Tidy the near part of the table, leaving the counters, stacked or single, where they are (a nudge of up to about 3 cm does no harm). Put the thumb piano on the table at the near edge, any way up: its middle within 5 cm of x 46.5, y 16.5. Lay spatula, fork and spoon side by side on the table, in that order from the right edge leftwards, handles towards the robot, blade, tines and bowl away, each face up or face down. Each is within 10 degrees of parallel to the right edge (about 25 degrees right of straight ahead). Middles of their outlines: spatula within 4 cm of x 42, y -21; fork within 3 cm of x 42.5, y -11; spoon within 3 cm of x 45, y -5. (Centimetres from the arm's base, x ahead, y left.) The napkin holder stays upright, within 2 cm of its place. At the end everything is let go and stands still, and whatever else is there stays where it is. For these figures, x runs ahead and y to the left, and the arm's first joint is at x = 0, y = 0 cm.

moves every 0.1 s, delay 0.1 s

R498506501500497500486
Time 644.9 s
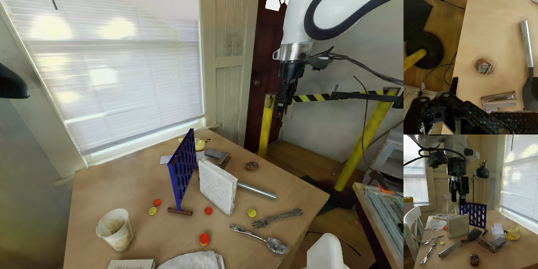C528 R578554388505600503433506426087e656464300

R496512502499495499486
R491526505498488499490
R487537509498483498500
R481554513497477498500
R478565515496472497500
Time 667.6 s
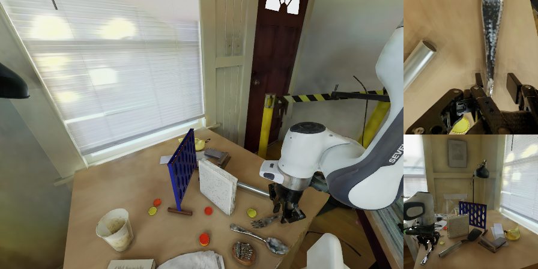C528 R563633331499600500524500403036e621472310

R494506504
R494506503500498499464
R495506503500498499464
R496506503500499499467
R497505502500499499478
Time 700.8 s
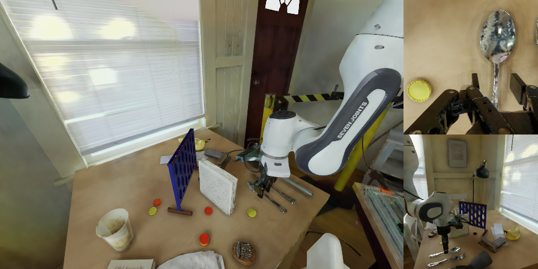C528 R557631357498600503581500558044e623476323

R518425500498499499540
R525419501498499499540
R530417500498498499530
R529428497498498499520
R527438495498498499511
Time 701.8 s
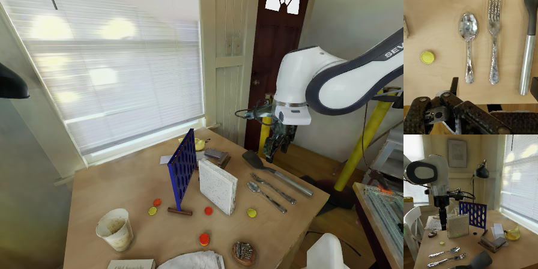C528 R565590360500600502582499558087e647464298

R507501494497499500500
R507500495497499500500
R506500495497499500500
R505499496
R503498497
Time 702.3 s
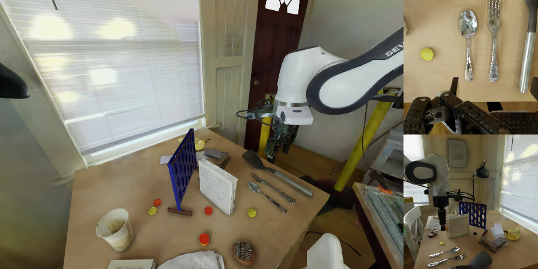C528 R566591359500600501581500558087e648464297

R502499498
R500499498
hold
hold
hold
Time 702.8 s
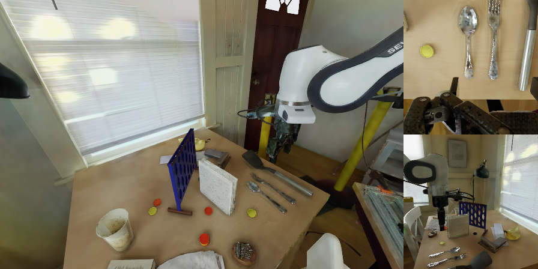C528 R567590359500600500581500559087e648464296

hold
hold
hold
hold
hold
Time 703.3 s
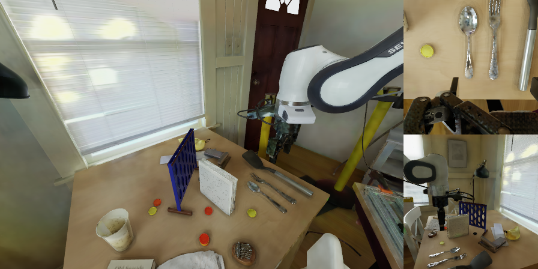C528 R567590359500600500581500559087e648464296

hold
hold
hold
hold
hold
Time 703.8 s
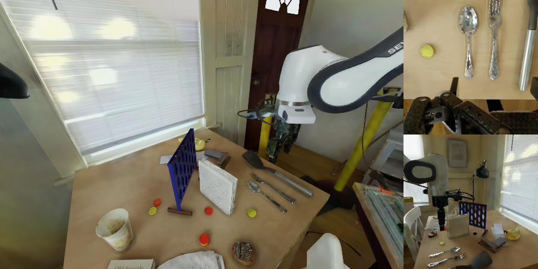C528 R567590359500600500581500559087e648464296

hold
hold
hold
hold
hold
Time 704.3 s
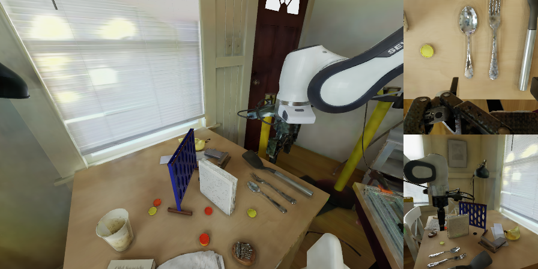C528 R567590359500600500581500559087e648464296

done
